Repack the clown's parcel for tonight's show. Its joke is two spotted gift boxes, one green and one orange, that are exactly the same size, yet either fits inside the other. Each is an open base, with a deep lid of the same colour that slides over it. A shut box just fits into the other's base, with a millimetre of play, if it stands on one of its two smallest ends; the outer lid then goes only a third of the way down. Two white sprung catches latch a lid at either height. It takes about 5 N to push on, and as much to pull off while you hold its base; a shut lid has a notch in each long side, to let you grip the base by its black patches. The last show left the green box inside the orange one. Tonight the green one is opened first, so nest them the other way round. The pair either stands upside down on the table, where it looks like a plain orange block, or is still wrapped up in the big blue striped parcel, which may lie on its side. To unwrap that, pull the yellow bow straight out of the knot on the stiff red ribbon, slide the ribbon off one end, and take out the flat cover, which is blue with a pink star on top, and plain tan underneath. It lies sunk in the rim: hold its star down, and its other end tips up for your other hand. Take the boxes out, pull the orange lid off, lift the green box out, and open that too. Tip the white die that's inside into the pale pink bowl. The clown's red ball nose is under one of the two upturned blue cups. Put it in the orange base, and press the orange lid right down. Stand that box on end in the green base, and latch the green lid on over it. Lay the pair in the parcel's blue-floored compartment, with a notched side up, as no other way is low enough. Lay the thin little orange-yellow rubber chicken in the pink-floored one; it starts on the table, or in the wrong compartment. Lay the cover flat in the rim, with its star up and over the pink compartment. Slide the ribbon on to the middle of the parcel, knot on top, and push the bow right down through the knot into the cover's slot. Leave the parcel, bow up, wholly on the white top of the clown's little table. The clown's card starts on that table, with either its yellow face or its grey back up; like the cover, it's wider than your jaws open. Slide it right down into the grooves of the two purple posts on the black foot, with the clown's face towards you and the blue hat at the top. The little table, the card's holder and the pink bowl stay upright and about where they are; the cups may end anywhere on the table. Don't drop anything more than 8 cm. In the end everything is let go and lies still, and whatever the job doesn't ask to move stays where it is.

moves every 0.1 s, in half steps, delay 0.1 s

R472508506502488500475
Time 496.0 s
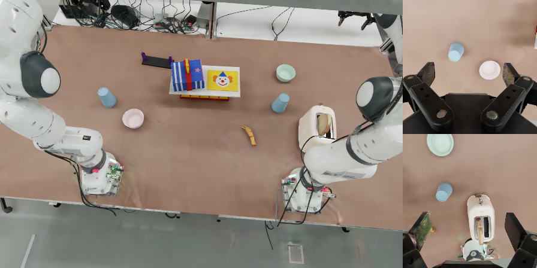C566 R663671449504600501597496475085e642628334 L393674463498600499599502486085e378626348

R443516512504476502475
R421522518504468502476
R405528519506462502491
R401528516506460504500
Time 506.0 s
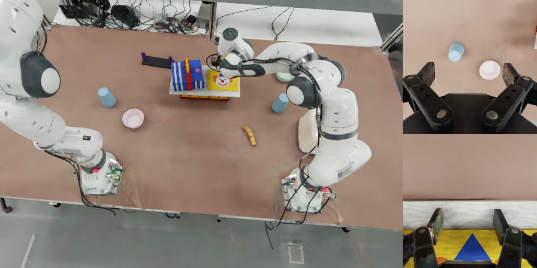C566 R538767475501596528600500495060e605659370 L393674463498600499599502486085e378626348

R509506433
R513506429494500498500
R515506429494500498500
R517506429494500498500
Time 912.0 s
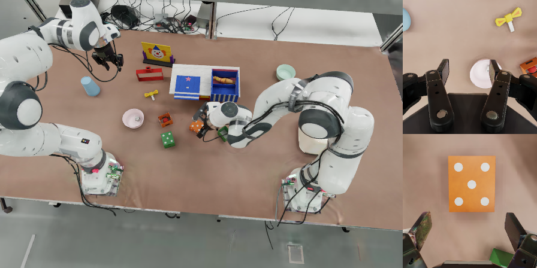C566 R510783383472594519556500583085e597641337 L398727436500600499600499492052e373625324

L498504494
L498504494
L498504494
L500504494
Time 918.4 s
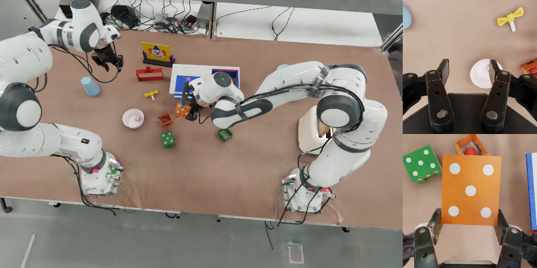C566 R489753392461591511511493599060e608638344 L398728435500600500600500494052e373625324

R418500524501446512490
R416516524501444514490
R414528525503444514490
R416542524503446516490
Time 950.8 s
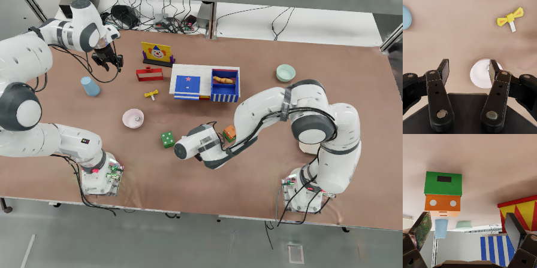C566 R527773373544572554425496566085e589647336 L398728436500600500600500494052e373625324

R500462496471474536500
R500464494469476534500
R495468492467478535500
R489468491465480535500
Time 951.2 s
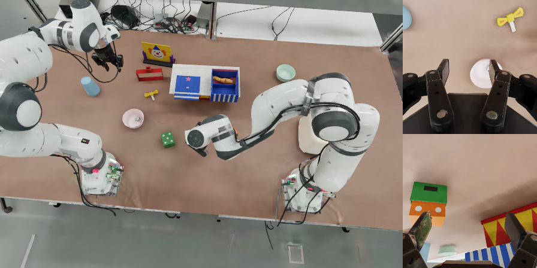C566 R521770374521586547418489557085e600638334 L398728436500600500600500494052e373625324

R481472491462484533500
R475474494460486531500
R465480495460490531500
R458486495460494531500
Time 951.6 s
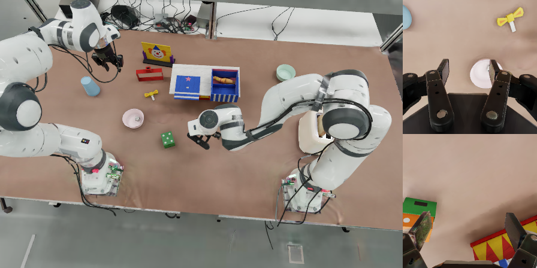C566 R514768374501596529416485553085e607635335 L398728436500600500600500494052e373625324

R454494495460500531500
R449502494458504531500
R443514494458510533500
R438522497458516533500
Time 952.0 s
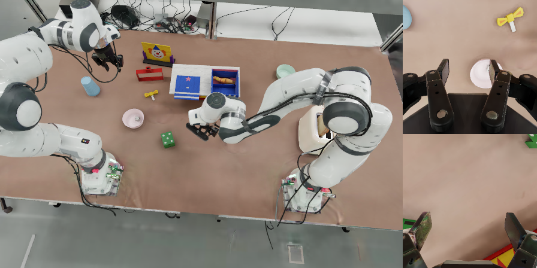C566 R507766373485598510419482556085e609635339 L398728436500600500600500494052e373625324

R436526501458518533500
R434526501458520533500
R436524501459520535500
R438522503459522537500
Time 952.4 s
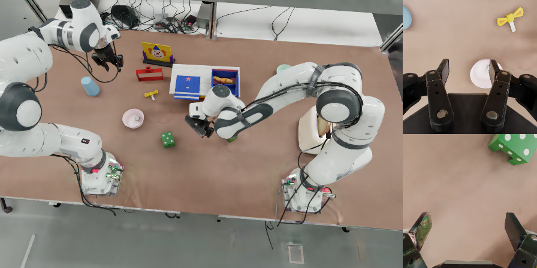C566 R499770373470595494429482568085e609640349 L398728436500600500600500494052e373625324

R442522502459522539500
R446522502461522541500
R448520502461522541500
R448520502461522543500
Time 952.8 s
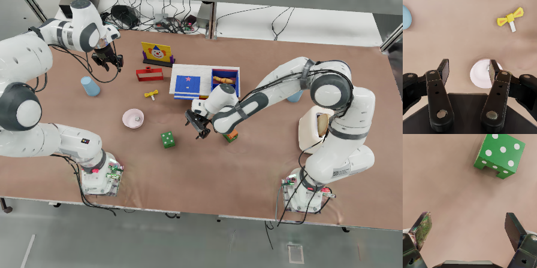C566 R492775373453586482440484578085e611650364 L398728436500600500600500494052e373625324

R448518502461524543500
R448514504461524545500
R446512506461524545500
R446510508461524545500
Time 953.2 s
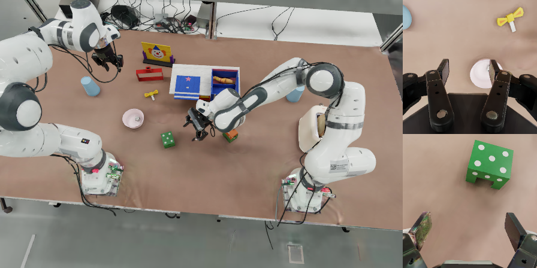C566 R487781373437573474452489587085e617667380 L398728436500600500600500494052e373625324

R440510509461526547500
R438506509465524545500
R444498508473520538500
R448490508482514529500
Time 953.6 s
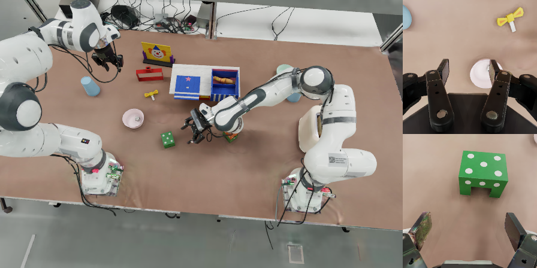C566 R481787372423556470463498593085e624691391 L398728436500600500600500494052e373625324

R455482511492510521500
R461474511497506516500
R467470511501504512500
R469472508503502510500
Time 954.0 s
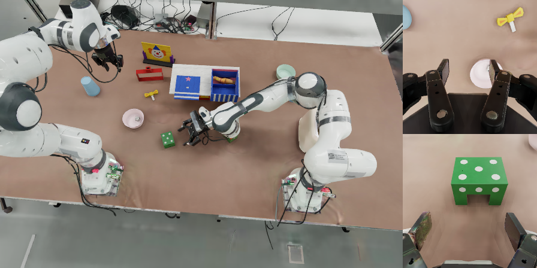C566 R476790371417548470467502594085e625707393 L398728436500600500600500494052e373625324

R471476508503502508500
R470480506503502508500
R472480506503502508500
R479480508503504508500
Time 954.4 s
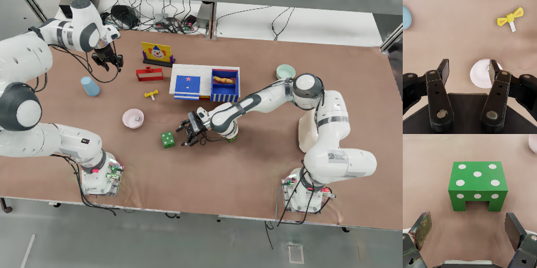C566 R473790370417547470467502594085e623708393 L398728436500600500600500494052e373625324

R483478509503504508500
R487476511503502508500
R491474513503502508500
R491472513503502508500
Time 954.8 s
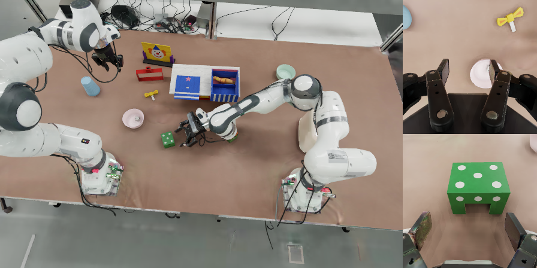C566 R472791370417547470468502595085e622710392 L398728436500600500600500494052e373625324

R493472513503502508500
R493472511503502508500
R493470511503502508500
R493470513503502508500
R493470513503502508500
R493470513503502508500
R493470513503502508500
R493470511503502508500
R495474510502500506500
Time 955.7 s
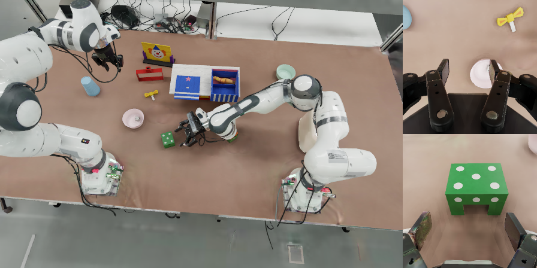C566 R471791370416546471468502595085e622710392 L398728436500600500600500494052e373625324

R499482508
R502488506
R502490504
R502490504
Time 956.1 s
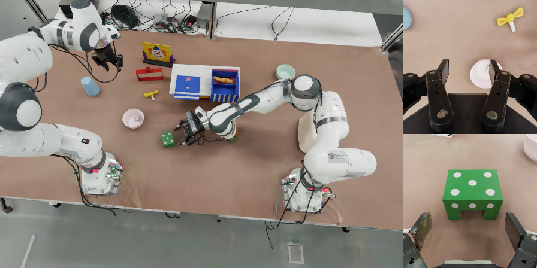C566 R471789371415545472469501595085e622710392 L398728436500600500600500494052e373625324

R502490504
R502490504
R502490502
R504490502
R504490502
R504492502
R504492500
R504492500
R504492500
R504492500
R504492500
R504492500
R504494498
R504496494
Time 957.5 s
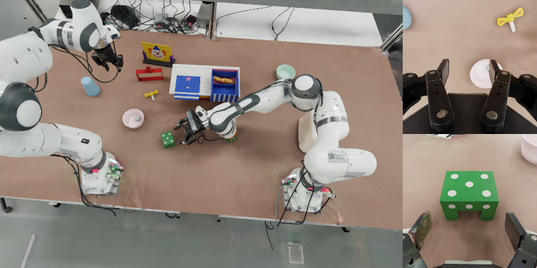C566 R471788372415545472469500595085e622710393 L398728436500600500600500494052e373625324

R503498492
R503500492
R504500494
R504500494
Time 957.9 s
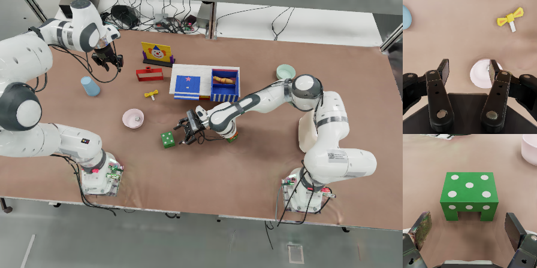C566 R471788372415544472468500595085e623710393 L398728436500600500600500494052e373625324

R504500496
R504500496
R504500498
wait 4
R487506493
R475512490
R465518489
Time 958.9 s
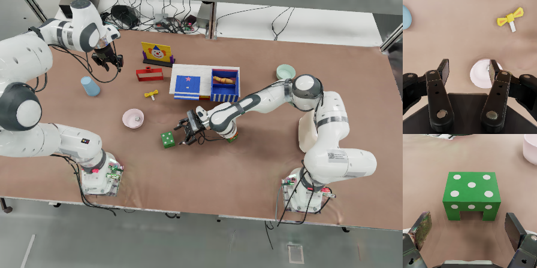C566 R471788371415544471468500595085e623710393 L398728436500600500600500494052e373625324

R457522489
R454522495
R460520501
R462520505
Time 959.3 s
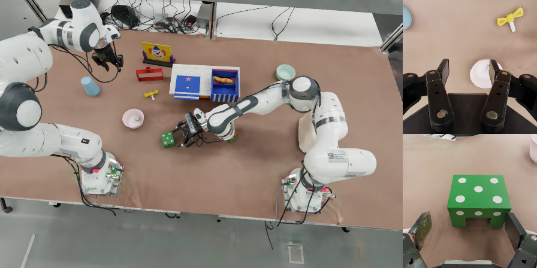C566 R468789368415544470467501594085e620712392 L398728436500600500600500494052e373625324

R466518507
R466518507
R466520505
R466520505
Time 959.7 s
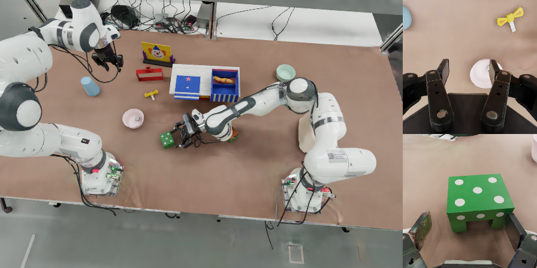C566 R465790368415543470467501594085e618714391 L398728436500600500600500494052e373625324

R470518504
R474516506
R479514508
R483512509
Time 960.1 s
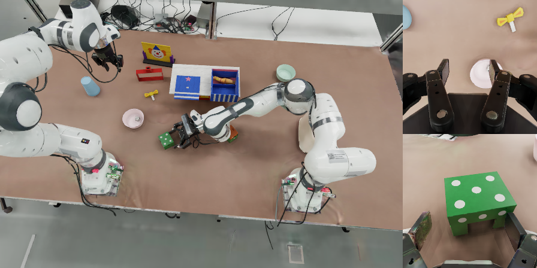C566 R463791367415543470467501594085e616715391 L398728436500600500600500494052e373625324

R485510509
R484510507
R484510507
R484510507
R484510507
R484510507
R486510505
R490510505
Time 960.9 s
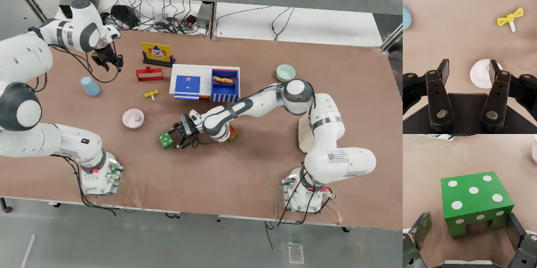C566 R462792368415544470467500594085e615715390 L398728436500600500600500494052e373625324

R494508502
R498504504
R500502504
hold
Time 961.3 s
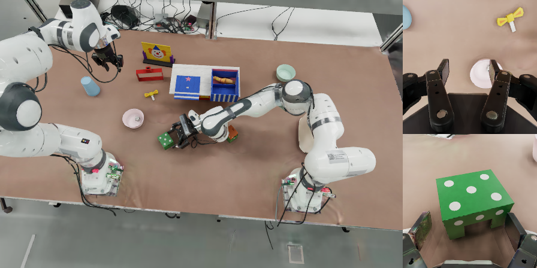C566 R461792368415544471467500595085e613715390 L398728436500600500600500494052e373625324

hold
hold
hold
hold
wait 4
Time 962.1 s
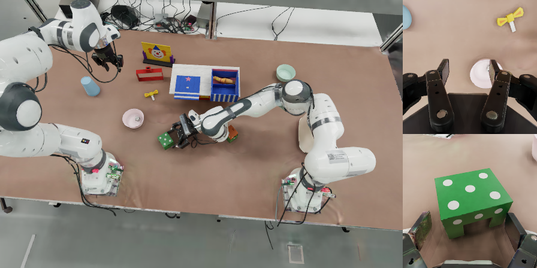C566 R461793368415544471468501595085e613715390 L398728436500600500600500494052e373625324

R500500500502500500460
R500500500502500500460
R500500500500500500460
R500500498500500500460
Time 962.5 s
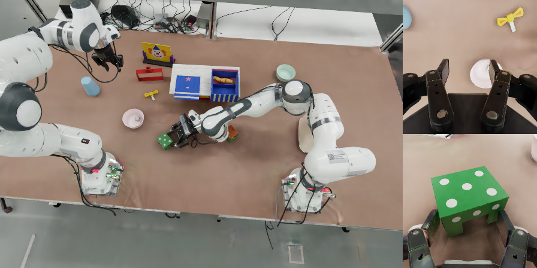C566 R461793368415544471468500595061e613715390 L398728436500600500600500494052e373625324

R500500498500500500460
R500500498500500500460
R500500498500500500466
R500500498500500500477
